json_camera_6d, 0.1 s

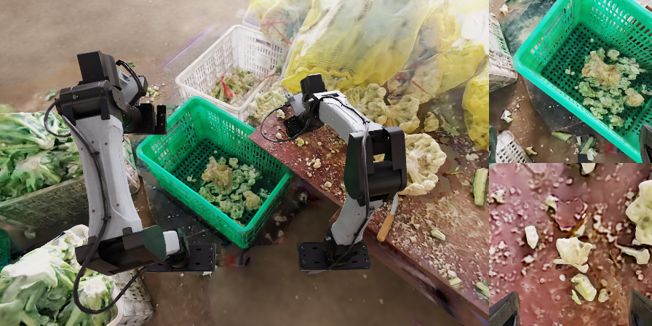R 184 -118 912, -12 14 98, 90 -41 17, 74. L -252 -97 662, -1 -1 100, 100 -2 1, 98. Camera 835, -2 -47 -88
{"right": {"position": [0.184, -0.118, 0.912], "rotation": [-0.428, -0.900, 0.081, 0.897, -0.411, 0.165], "gripper": 0.074}, "left": {"position": [-0.252, -0.097, 0.662], "rotation": [-0.024, -1.000, -0.010, 1.000, -0.024, 0.007], "gripper": 0.098}}

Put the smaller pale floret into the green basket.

{"right": {"position": [0.237, -0.156, 0.916], "rotation": [-0.253, -0.967, -0.036, 0.960, -0.256, 0.118], "gripper": 0.075}, "left": {"position": [-0.251, -0.097, 0.661], "rotation": [-0.023, -1.000, -0.010, 1.000, -0.023, 0.007], "gripper": 0.098}}
